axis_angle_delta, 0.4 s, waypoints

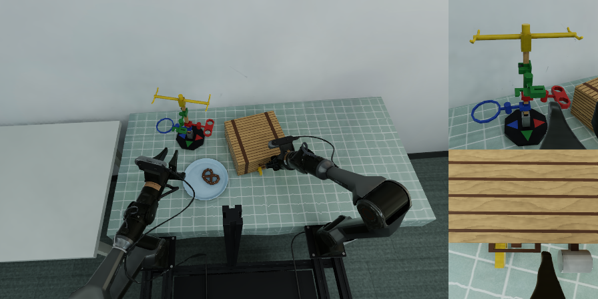R 284 -169 98, 49 10 -86, 19 -98 0, 39. L 257 211 259, 94 -31 -14, -32 -95 -5, 29. Camera -155 49 981, 50 -1 -87, -7 -100 -2

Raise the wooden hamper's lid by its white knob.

right position: 0.5 0.0 -1.5; rotation: -0.56 0.82 -0.14 0.4; gripper: 4.0
left position: 0.0 0.0 0.0; gripper: 3.0
